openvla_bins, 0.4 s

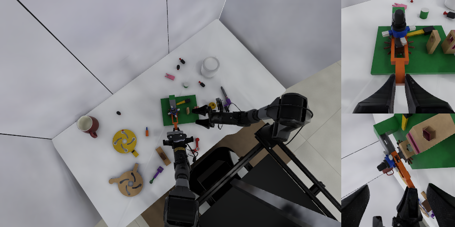R 128 15 929, -92 -4 39, 29 61 74, 82. L 29 86 954, -9 -64 77, 99 -12 2, 13. Camera 1022, 0 -20 -98

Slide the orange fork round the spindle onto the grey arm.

128 128 128 128 128 128 211 127 123 129 128 130 128 0
